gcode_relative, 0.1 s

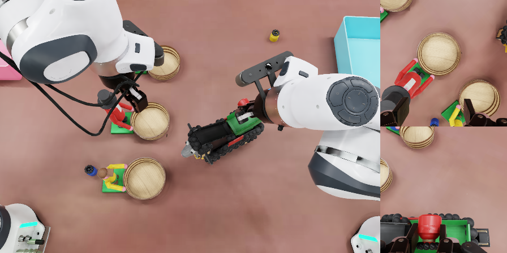R 311 -123 230, 39 25 -89, 51 -86 -2, 29. L 315 179 252, -1 2 -100, -67 -74 -1, 68. Camera -4 -1 896, 36 3 -93, 3 -100 -2

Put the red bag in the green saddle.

T1 G91 G1 X0.0 Y0.2 Z-2.7 A0.2 B-0.4 C0.0 S0.0
T2 G91 G1 X0.0 Y0.0 Z0.0 A0.0 B0.0 C0.0 S68.1
